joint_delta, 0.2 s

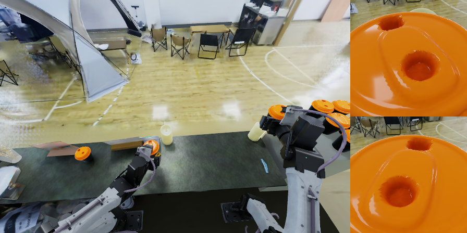R joints -26 55 72 -38 -4 -2, 283 -432 375, 88 -34 -35, -36 -93 0, 73. L joints -39 57 24 7 -18 -9, 284 149 153, 87 -29 -41, -32 -95 -1, 71. Camera -61 28 850, 65 -3 -76, -7 -100 -2

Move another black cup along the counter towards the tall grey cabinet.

R466551518528559525498 L464573522553552526499
